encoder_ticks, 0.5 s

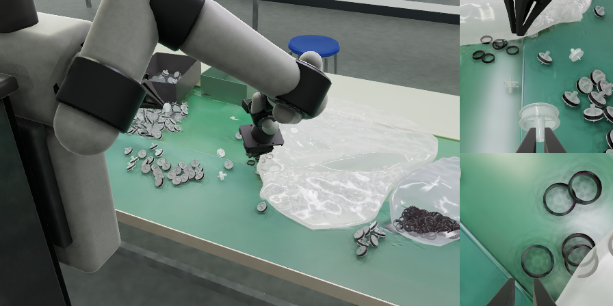R joints -44 42 -62 -84 49 38 -16, 482 -152 36, 26 38 -89, 69 -72 -10, 10. L joints -34 47 -49 -74 39 -24 -68, 460 105 133, -4 -94 -34, -100 4 0, 4. Camera -441 -506 692, 76 34 -55, 41 -91 0
1546,2524,1346,1089,2608,2480,1868,10,1666,2585,1487,1207,2496,1775,1271,4

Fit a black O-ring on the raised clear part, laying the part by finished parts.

1551,2523,1346,1088,2608,2470,1866,11,1668,2581,1491,1212,2496,1770,1264,0
